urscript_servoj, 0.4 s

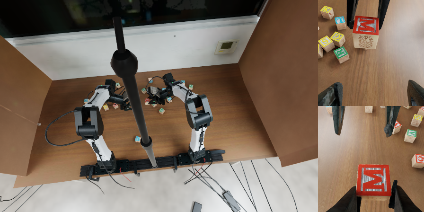R joints 15 106 76 -38 -53 -64, 355 -14 168, 1 83 -56, 100 0 1, 29. L joints -5 107 79 -56 54 77, 342 82 169, -2 -81 -58, -99 -5 9, 60. Camera -182 -36 1009, 51 -3 -86, -10 -99 -3
servoj([0.2578, 1.8493, 1.3289, -0.6646, -0.9193, -1.1144]) # right
rq_move(178) # right
servoj([-0.0930, 1.8709, 1.3867, -0.9853, 0.9344, 1.3461]) # left
rq_move(96) # left

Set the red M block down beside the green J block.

servoj([0.0739, 1.6085, 1.0111, -0.3364, -0.7892, -0.7500]) # right
rq_move(255) # right
servoj([0.0541, 1.9207, 1.5464, -1.2690, 0.9611, 1.6607]) # left
rq_move(95) # left
